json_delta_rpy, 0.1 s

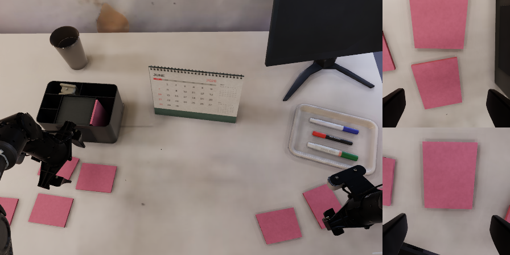R 155 -352 74, 8 4 -100, 37 -93 -1, 90. L 284 317 90, 8 -13 -99, 96 -27 11, 89. Camera 4 -4 849, 44 2 -90, 0 -100 -2

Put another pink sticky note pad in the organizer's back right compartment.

{"left": {"position": {"x": -0.7, "y": 0.9, "z": -1.5}, "rotation": {"roll": -0.2, "pitch": 0.9, "yaw": 1.2}}}
